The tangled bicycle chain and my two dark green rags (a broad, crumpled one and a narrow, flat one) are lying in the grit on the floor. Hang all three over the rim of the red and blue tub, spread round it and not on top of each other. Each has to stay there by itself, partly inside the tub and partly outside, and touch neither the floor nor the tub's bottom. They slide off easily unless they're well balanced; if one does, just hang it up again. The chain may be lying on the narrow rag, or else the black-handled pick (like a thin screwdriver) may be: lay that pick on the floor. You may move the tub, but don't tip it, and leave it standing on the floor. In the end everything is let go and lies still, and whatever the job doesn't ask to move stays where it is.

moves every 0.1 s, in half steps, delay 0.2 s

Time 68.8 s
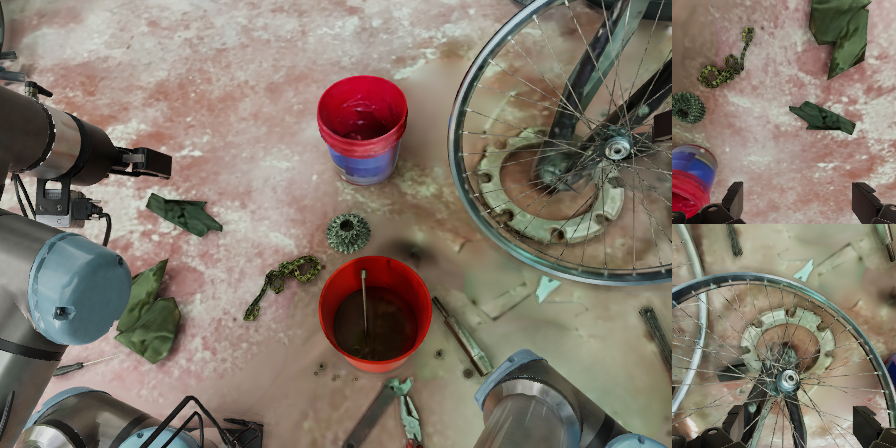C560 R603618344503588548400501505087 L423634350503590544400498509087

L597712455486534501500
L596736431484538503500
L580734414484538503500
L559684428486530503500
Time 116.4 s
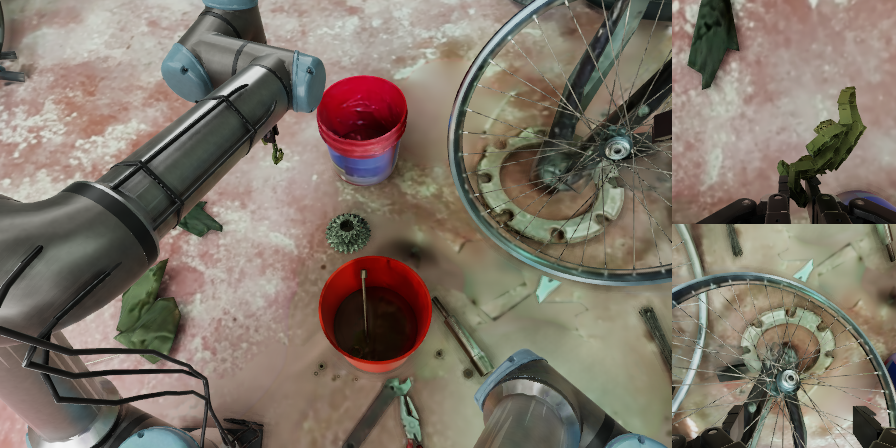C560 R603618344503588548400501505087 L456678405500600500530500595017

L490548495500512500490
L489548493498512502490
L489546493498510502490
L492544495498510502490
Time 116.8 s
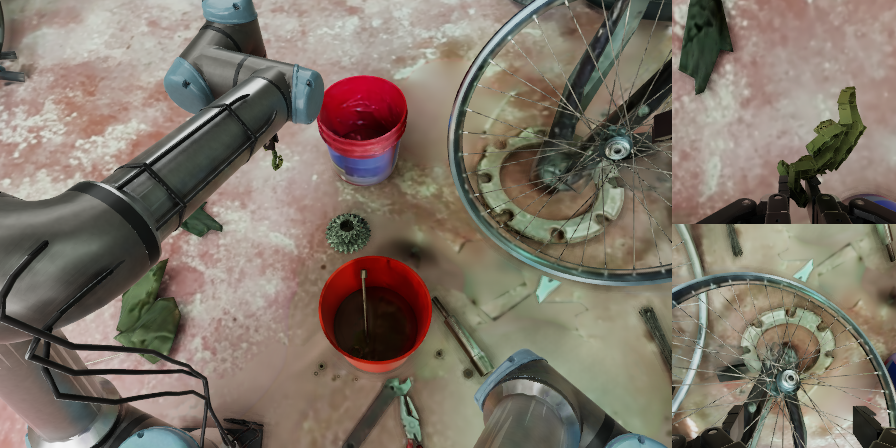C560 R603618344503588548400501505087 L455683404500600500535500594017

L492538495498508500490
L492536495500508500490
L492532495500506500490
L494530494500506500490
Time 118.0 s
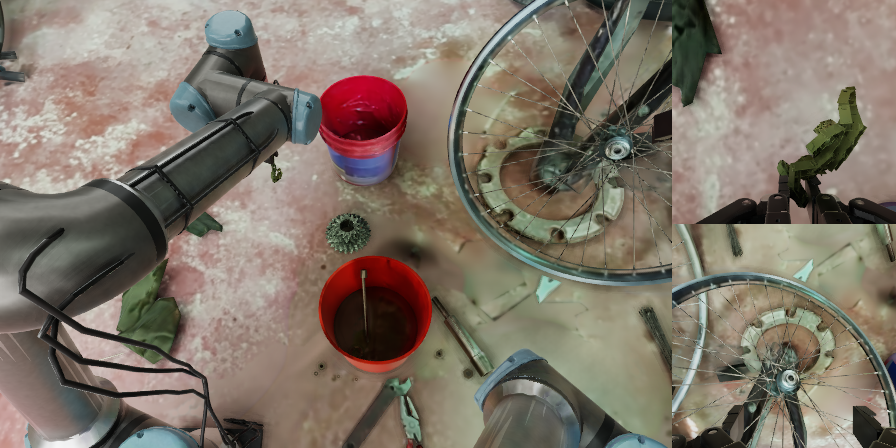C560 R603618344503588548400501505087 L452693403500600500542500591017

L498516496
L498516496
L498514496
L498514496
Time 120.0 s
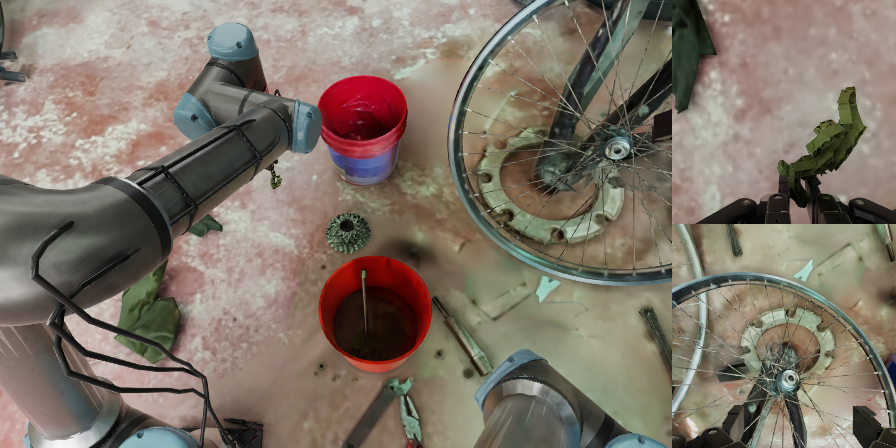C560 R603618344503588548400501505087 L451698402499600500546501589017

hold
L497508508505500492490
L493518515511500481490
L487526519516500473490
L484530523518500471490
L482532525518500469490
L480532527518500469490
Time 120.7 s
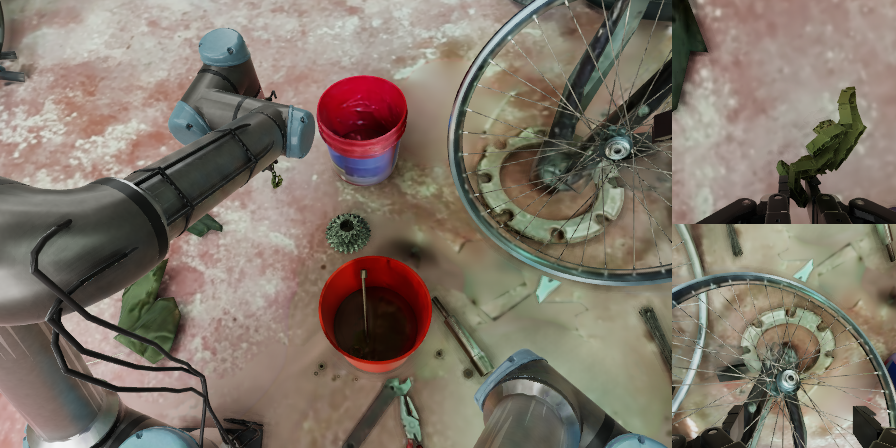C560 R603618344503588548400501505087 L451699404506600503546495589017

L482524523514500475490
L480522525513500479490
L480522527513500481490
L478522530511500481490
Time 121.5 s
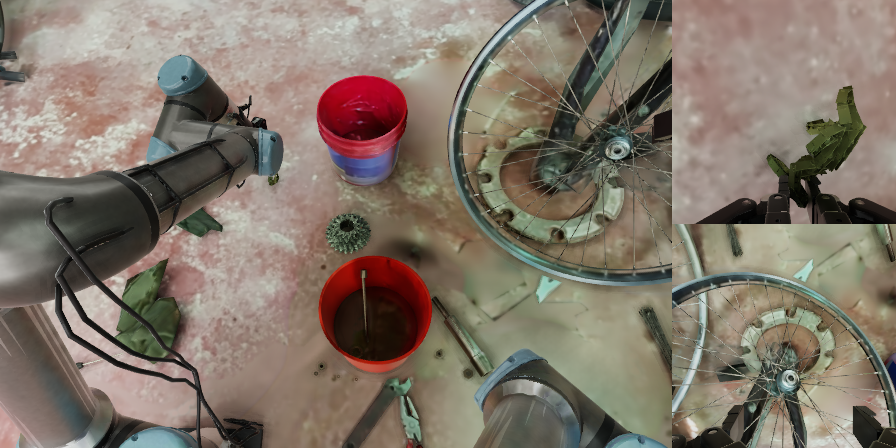C560 R603618344503588548400501505087 L446706410526596515542475587017

L471522516509500483490
L469522512509500485490
L468520508509500485490
L468520504507500487490
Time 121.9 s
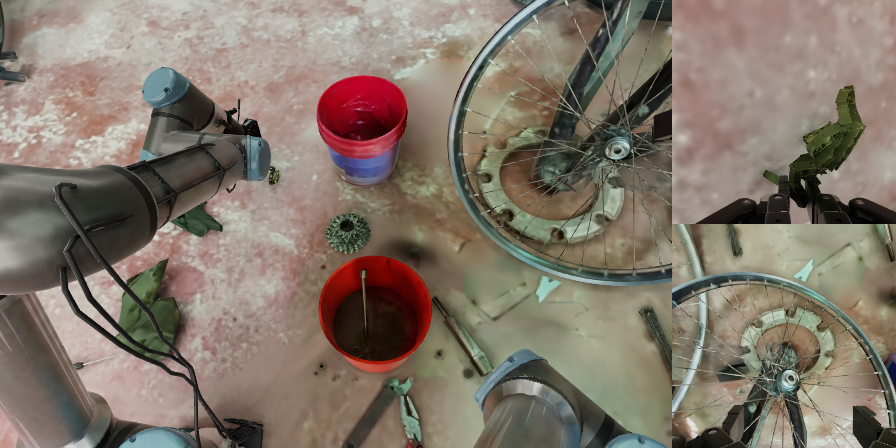C560 R603618344503588548400501505087 L443708413533593519540468586017

L470520502507500487490
L474516500505500490490
L476516500505500492490
L478514497504500494490
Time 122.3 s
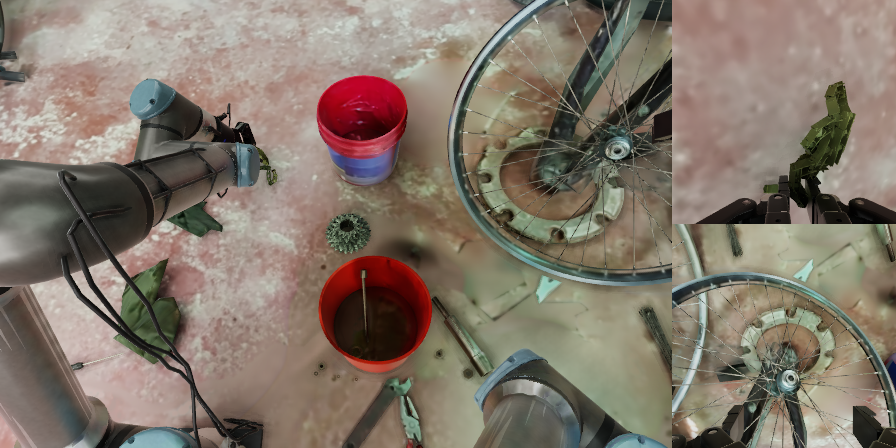C560 R603618344503588548400501505087 L439711413538590522538463585017

L480514497504500494490
L480514497504500494490
L482512497504500494490
L482512497
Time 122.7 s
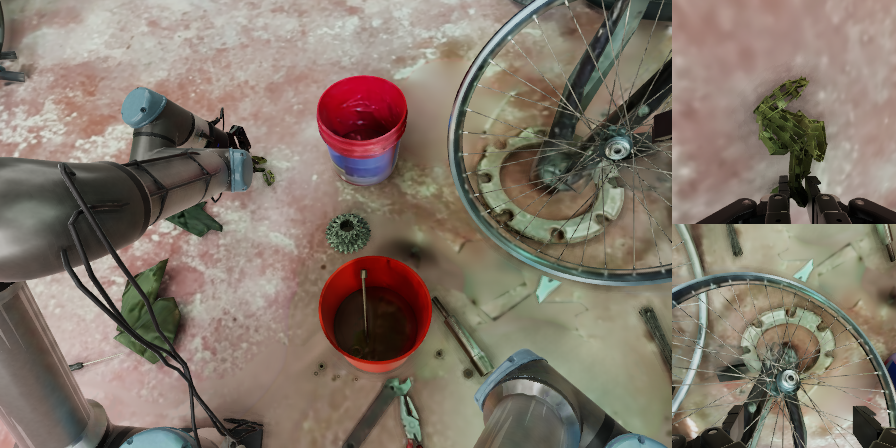C560 R603618344503588548400501505087 L437712413541588524537460584017

L484512499
L488510499
L488510499
L490508499
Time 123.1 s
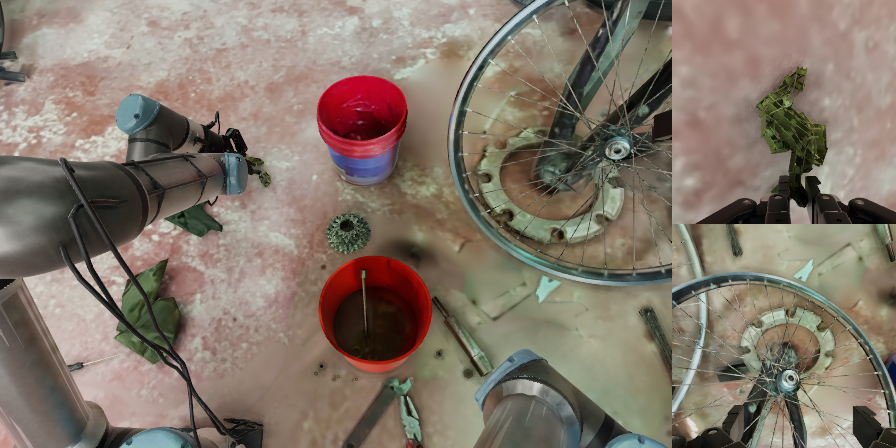C560 R603618344503588548400501505087 L435714413543587525536459584017

L490508499
L490508499
L490508497
L492508497
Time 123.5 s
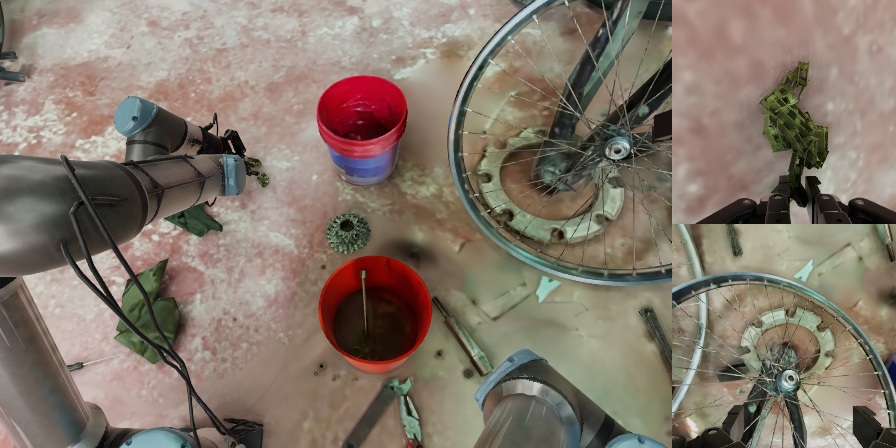C560 R603618344503588548400501505087 L434715413543587525536458583017

L492506497
L492506499
L492506499
L492506499
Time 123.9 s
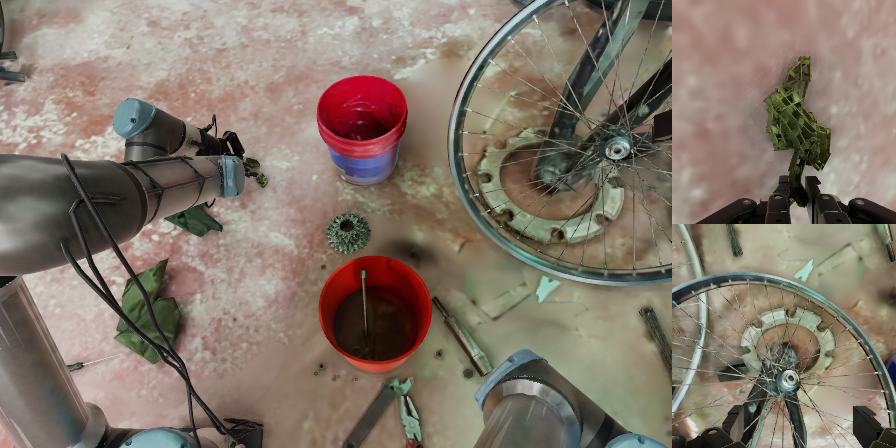C560 R603618344503588548400501505087 L433715413543587525536458584017

L492506499
L492508499
L492508499
L492508499
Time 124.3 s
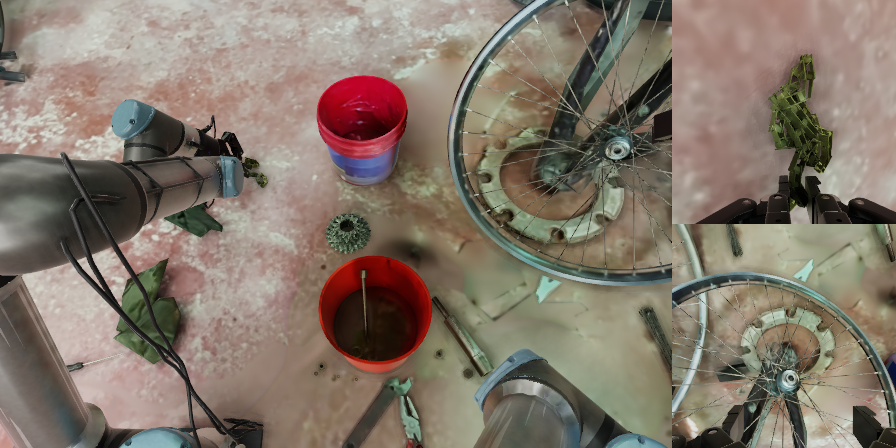C560 R603618344503588548400501505087 L432716413543587525536458583017

L494506498
L496506498
L498504498
L498504498
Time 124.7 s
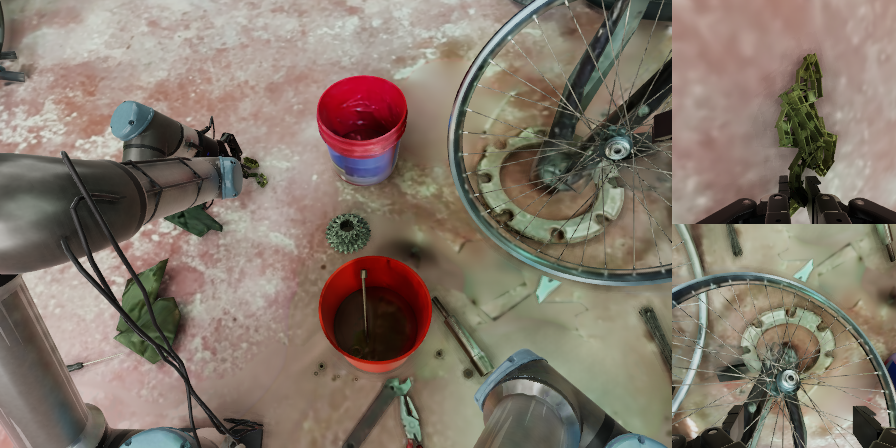C560 R603618344503588548400501505087 L431717412543587525536458583017

hold
hold
hold
hold
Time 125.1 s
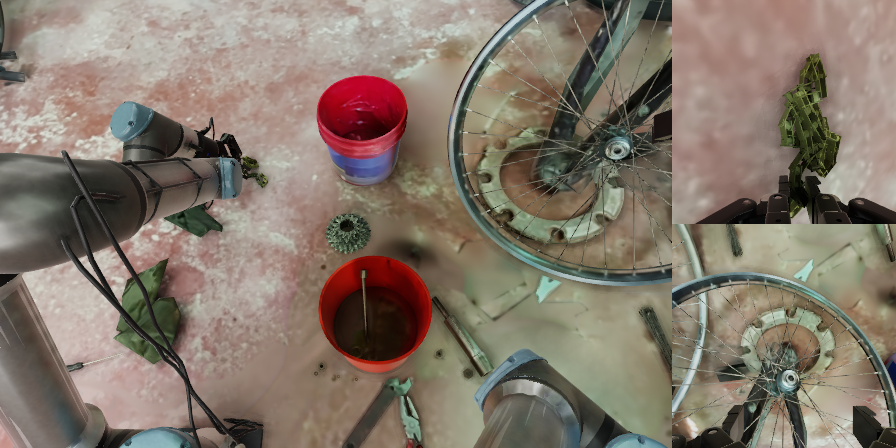C560 R603618344503588548400501505087 L431717412543587525536458583017

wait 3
L500498500500500498526
L500498500500500498526
L500498500500500498526
L500500500500500500526
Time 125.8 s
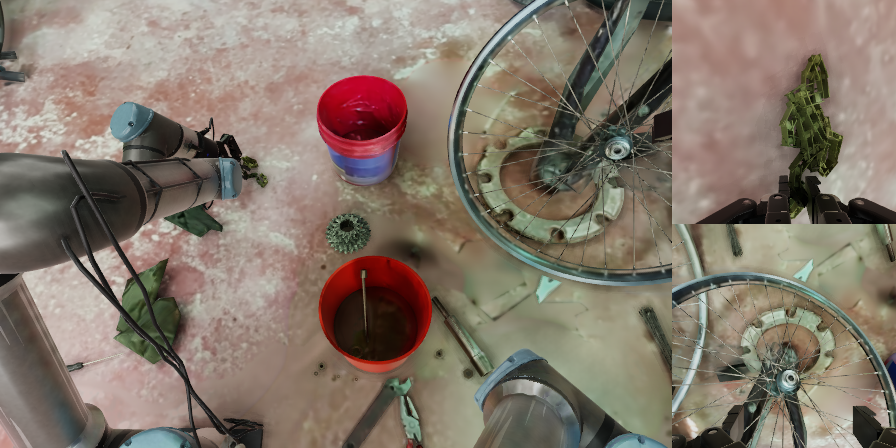C560 R603618344503588548400501505087 L431717412543587525536458584017

L500500500500500500525
L500500500502500500511
hold
hold
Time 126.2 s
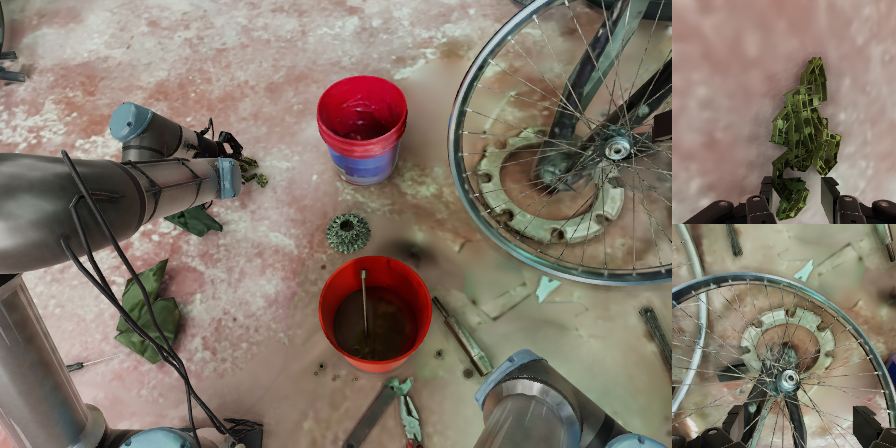C560 R603618344503588548400501505087 L431717412544587525536458584043

hold
hold
hold
hold
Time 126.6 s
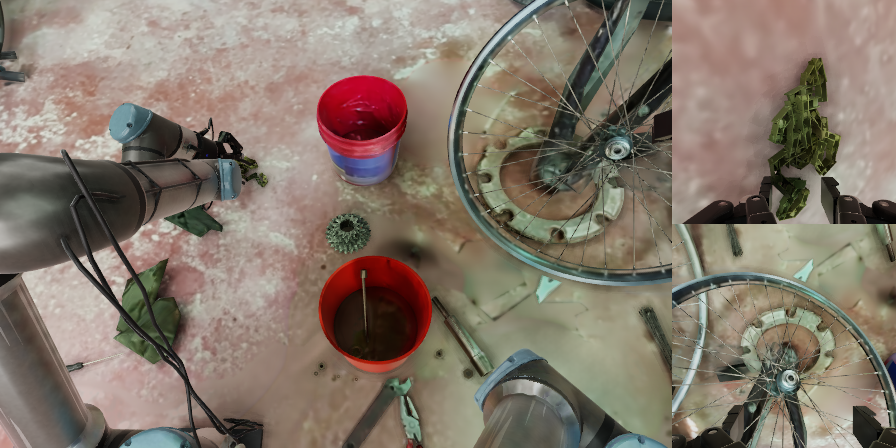C560 R603618344503588548400501505087 L431717412544586525536457583043

hold
hold
hold
L491476493
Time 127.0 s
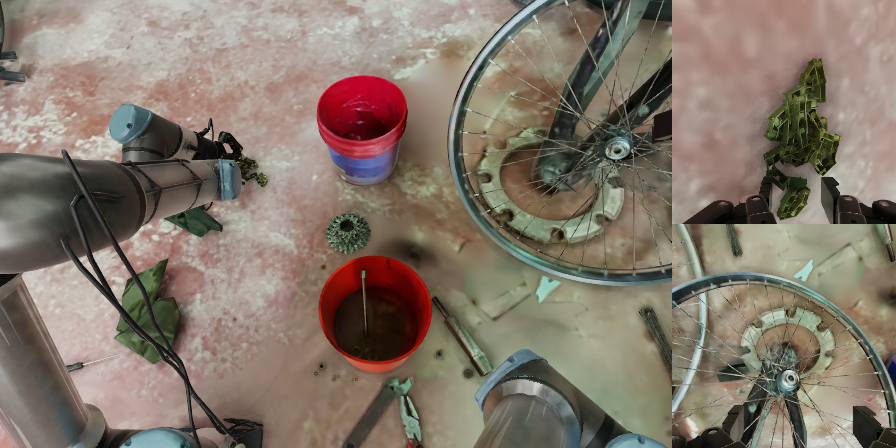C560 R603618344503588548400501505087 L431717412544586526536457583043

L485452485
L489444483497510510500
L497442480495522518500
L509452481494532528500
L523458484492540535500
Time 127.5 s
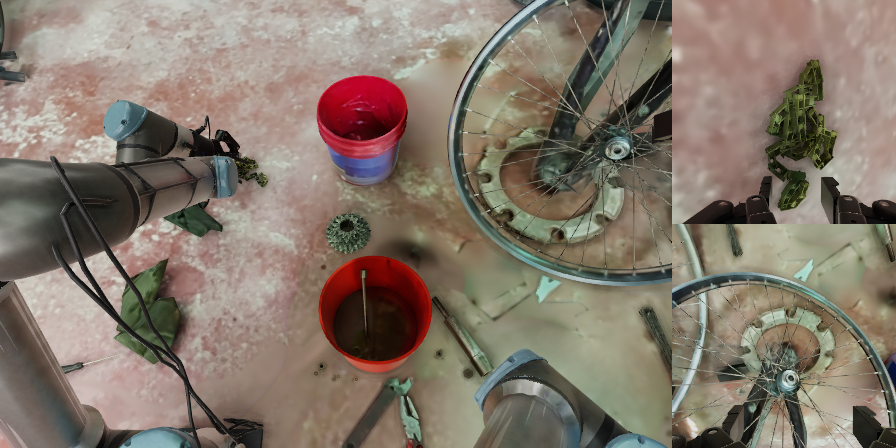C560 R603618344503588548400501505087 L430714411543587524537458583043

L529466486492542537500
L531470486492540537500
L529476488494536530500
L527478490494532528500
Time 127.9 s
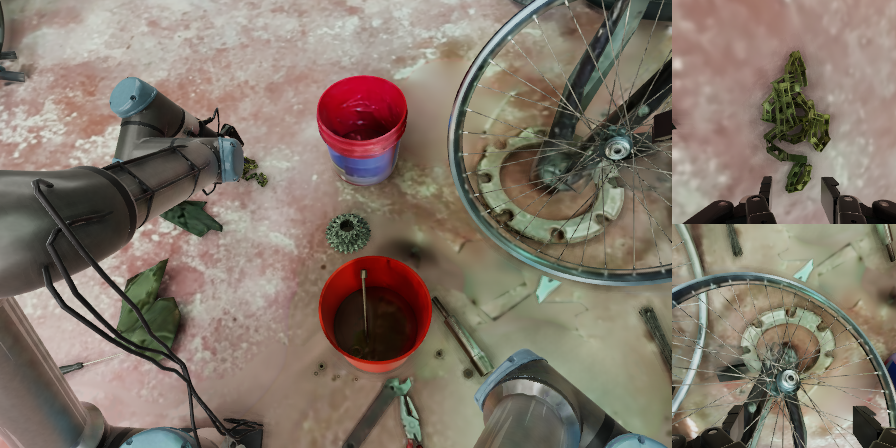C560 R603618344503588548400501505087 L432709408534593516554467578043

L526480492496528524500
L524480492496526524500
L522482495497524520500
L520484495497522520500
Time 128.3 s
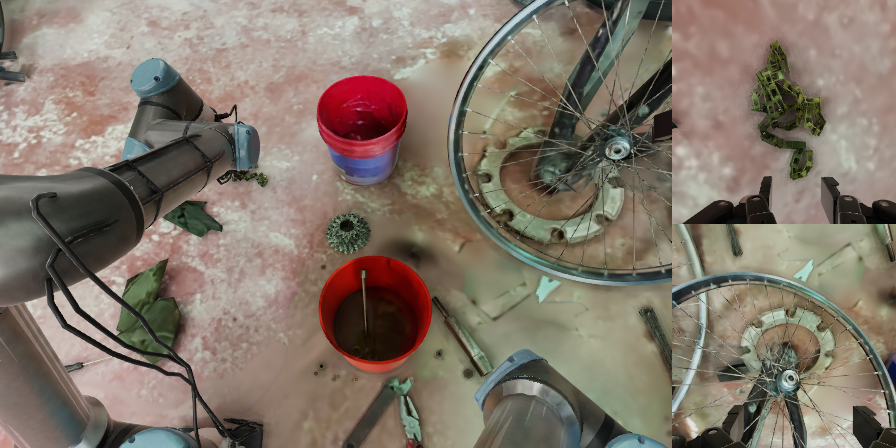C560 R603618344503588548400501505087 L435707407524597509568477570043

L518484495497520518500
L518486495497518516500
L516486497497516514500
L514488497499516512500
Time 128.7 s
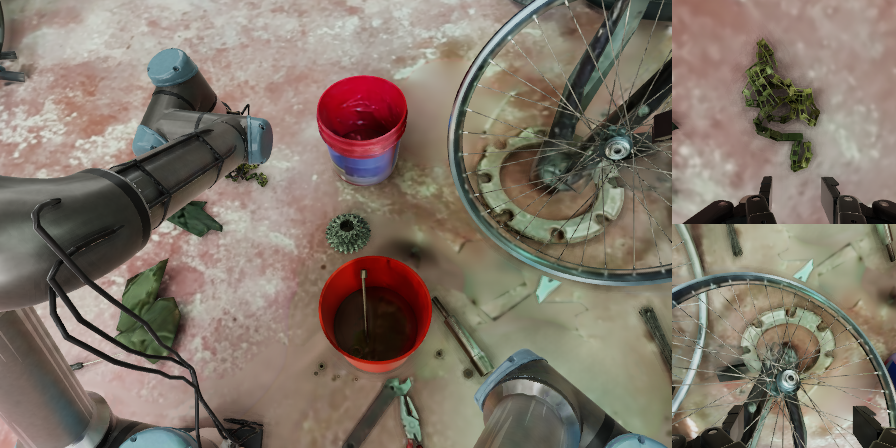C560 R603618344503588548400501505087 L437705406517598505575484564043

L514488497499514512500
L512490499499512510500
L510490499499510510500
L510490499499510508500
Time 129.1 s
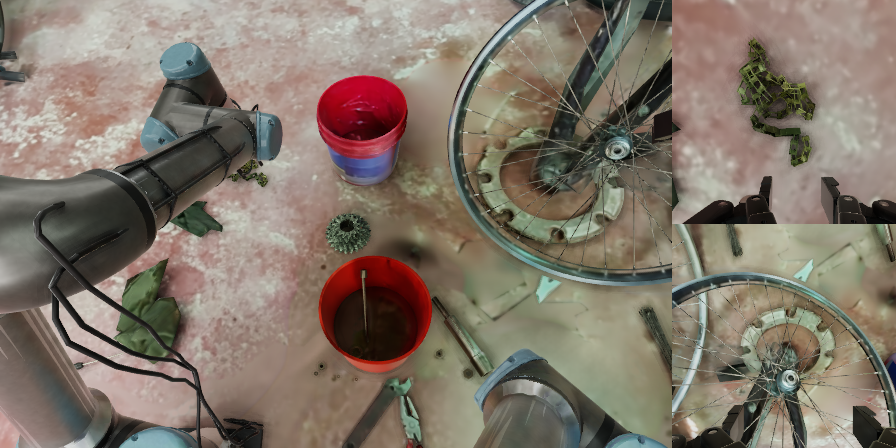C560 R603618344503588548400501505087 L439704405512599503580489559043

L508490499499508508500
L508490499501508508500
L508490499500508506500
L508490499500508506500
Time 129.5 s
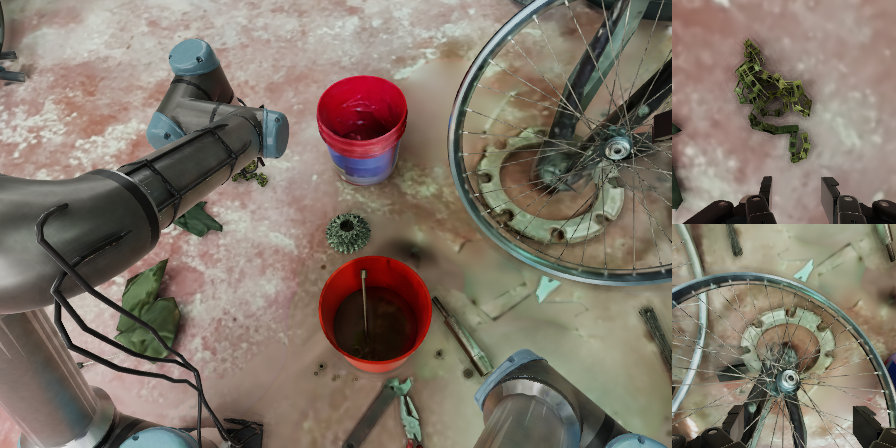C560 R603618344503588548400501505087 L440704405508600502583493556043

L508492499500508506500
L508492499498508506500
L508492499499508508500
L508492499499508508500
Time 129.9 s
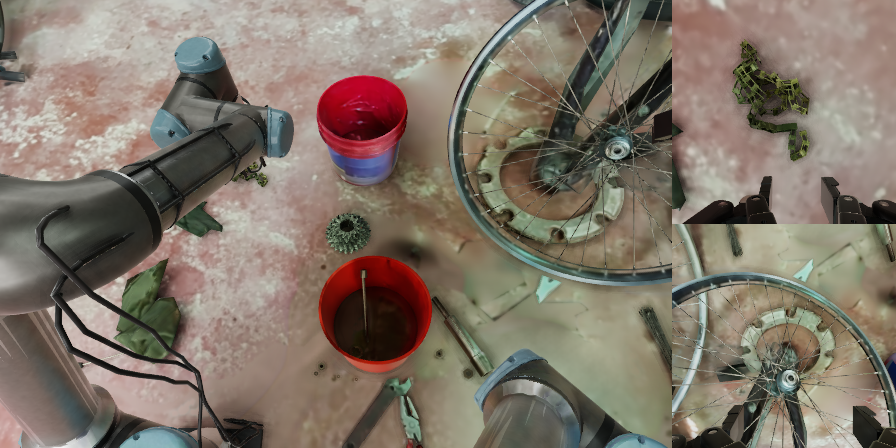C560 R603618344503588548400501505087 L441703404505600501585495553043

L508492499499508508500
L508492499500508506500
L506492500500506504500
L506494502
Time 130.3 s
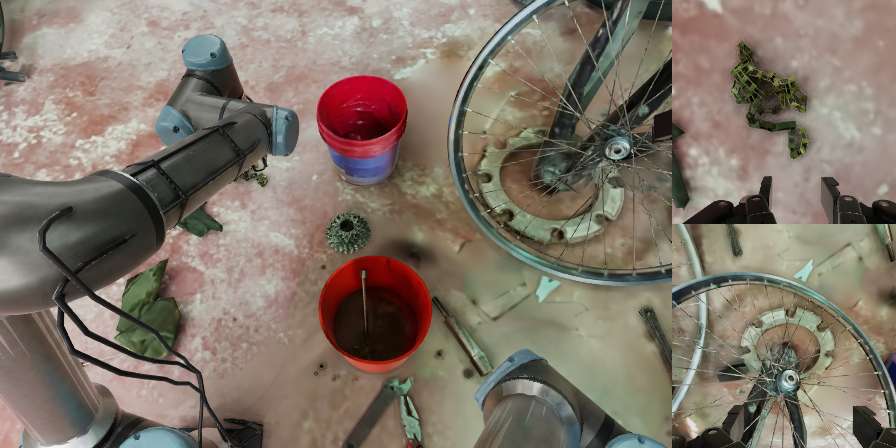C560 R603618344503588548400501505087 L441703404502600500586498550043

L504494502
L502494502
L502494502
L502494502
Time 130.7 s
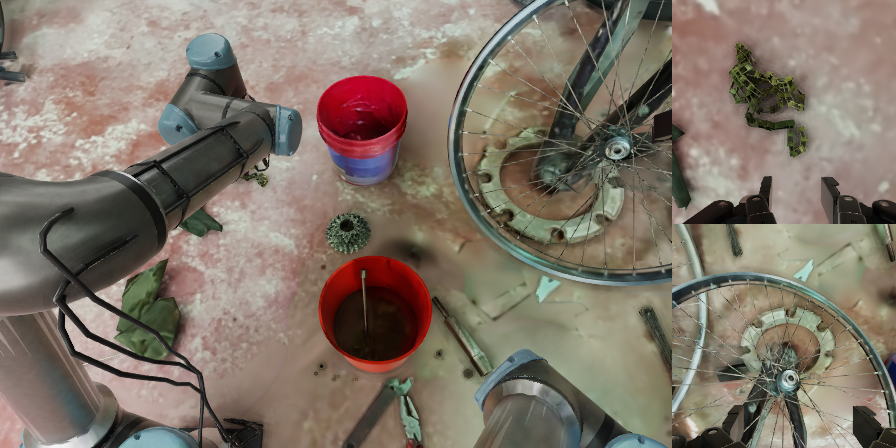C560 R603618344503588548400501505087 L442703404501600500587499549043

L502496502
hold
hold
hold
hold
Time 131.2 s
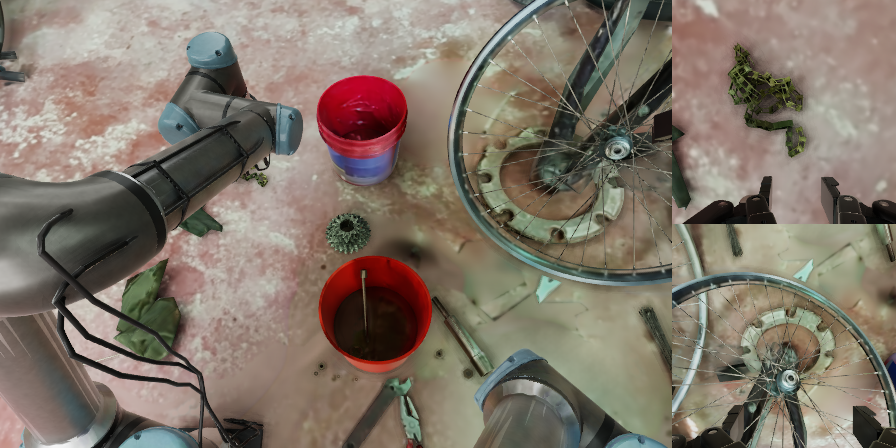C560 R603618344503588548400501505087 L442702404501600500588499548043

L495542516500496502500
L489622541500488502500
L483664551500484502500
L485648543498486502500
L488608529498490500500
L491564517498494500500
L495534508
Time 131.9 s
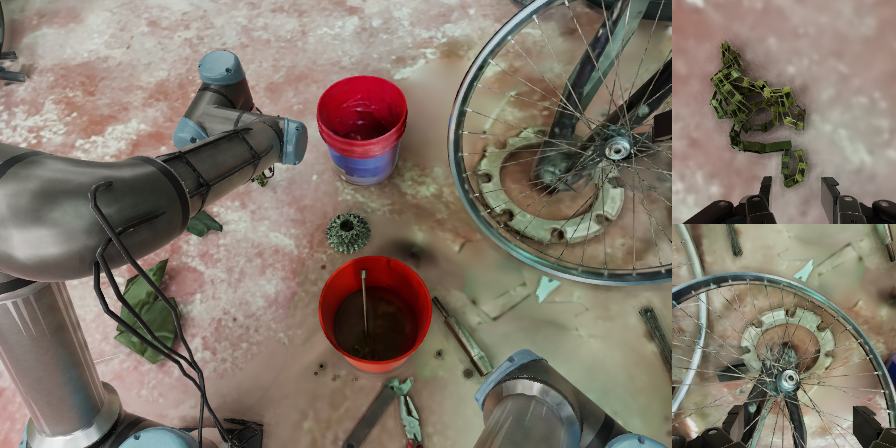C560 R603618344503588548400501505087 L441716409500600500585500552043

L496518504
L498510500
L498506500
hold
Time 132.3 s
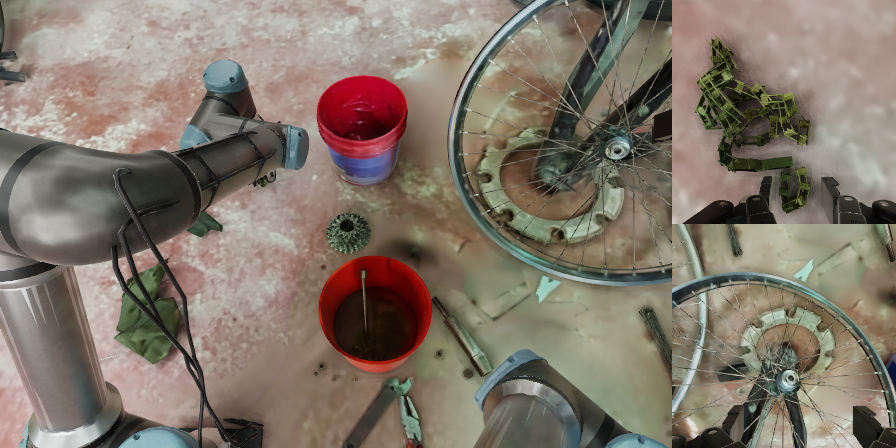C560 R603618344503588548400501505087 L440722411500600500584500554043

hold
hold
hold
hold
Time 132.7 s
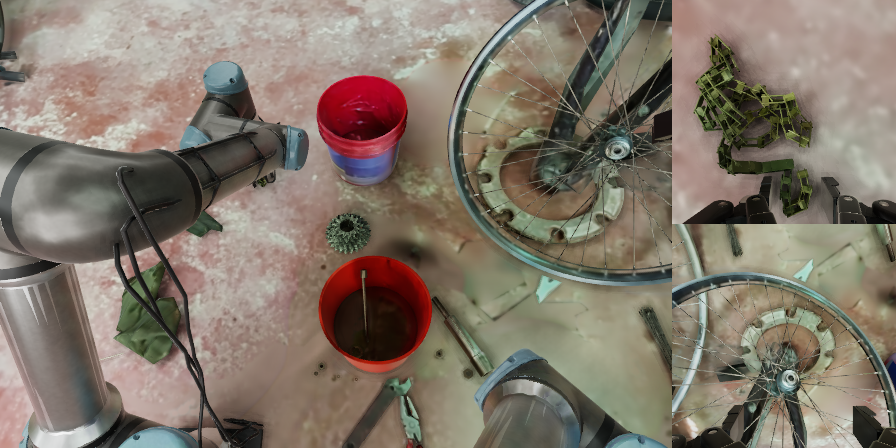C560 R603618344503588548400501505087 L440723411500600500584500554043

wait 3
L500498500500500500460
L500498500502500500460
L500498500502500500460
hold
L500500498500500500464
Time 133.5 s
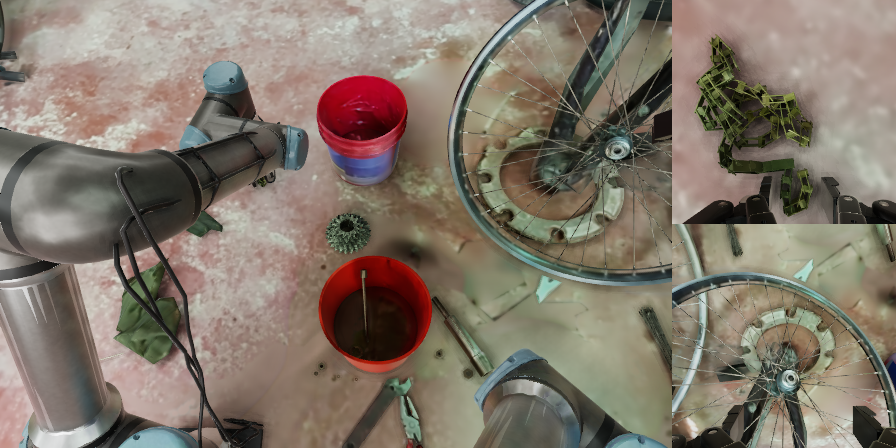C560 R603618344503588548400501505087 L440723411500600500584500554040

L500502500500500500474
L500502500500500500475
L500502500500500500475
hold
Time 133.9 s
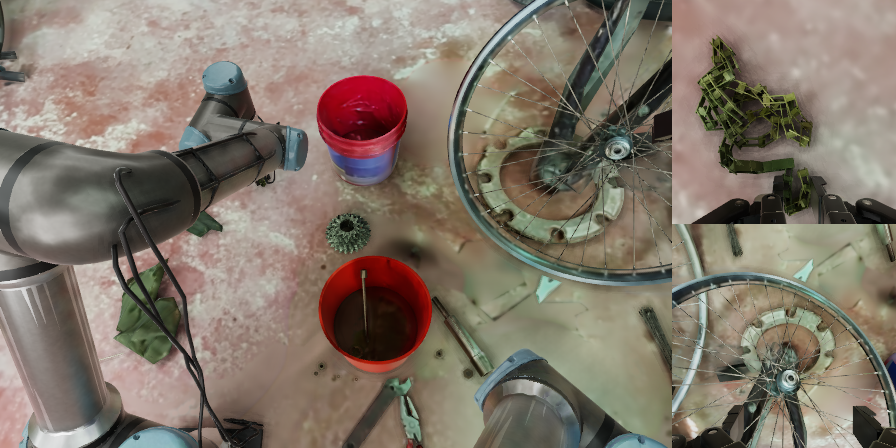C560 R603618344503588548400501505087 L440722411500600500584500554025

hold
hold
hold
hold
hold
hold
hold
L500500500
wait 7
L490478503
L482454503
L472432506
L466414508
L462406509
L462402509
L463400511
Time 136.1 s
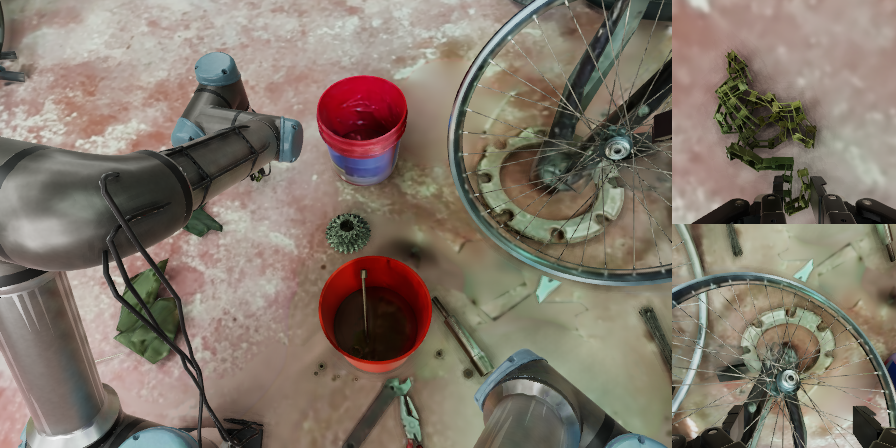C560 R603618344503588548400501505087 L437716411500600500584500554025

L465398510
L469396510
L470392508
L474384508
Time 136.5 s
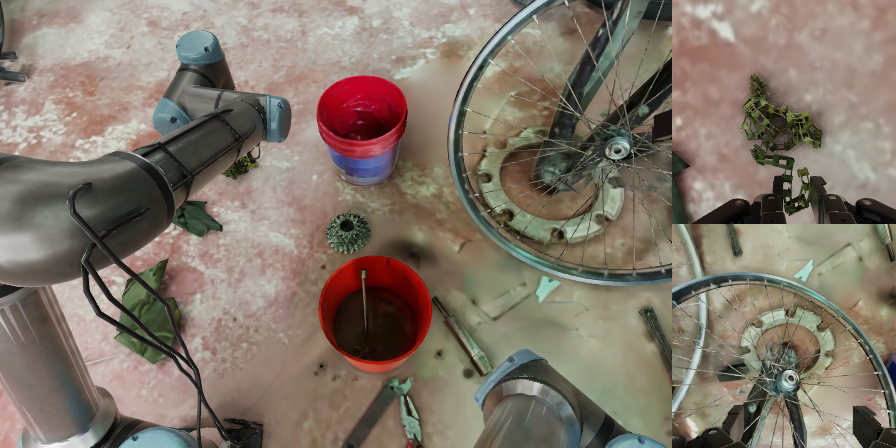C560 R603618344503588548400501505087 L433705412500600500584500554025

L476376508
L482370507
L487364509
L495362508
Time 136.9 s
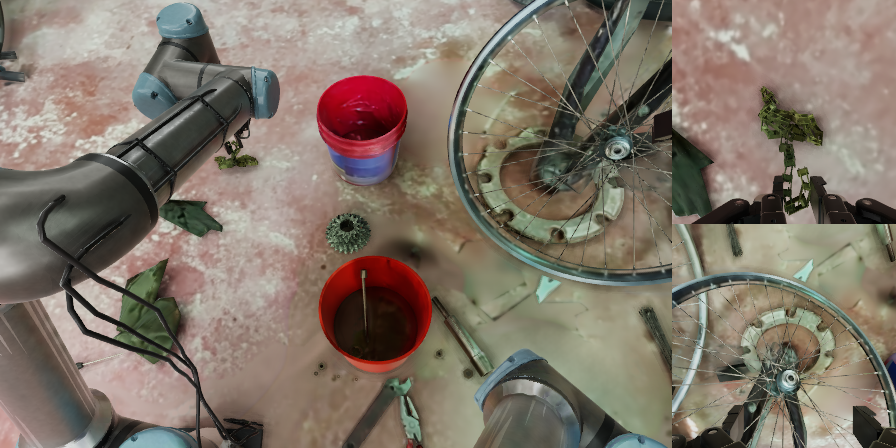C560 R603618344503588548400501505087 L430692413500600500584500554025

L501360508
L511360507502496500490
L516360505502490500490
L526360504502484500490
